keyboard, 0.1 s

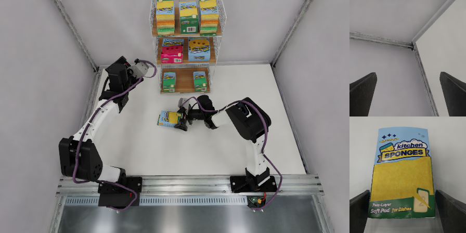R -23 904 493, -93 33 16, 17 1 98, 85. L -271 655 607, -8 30 95, 53 82 -22, 85. Camera 939, -3 87 49, 100 4 0

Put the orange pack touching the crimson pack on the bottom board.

-
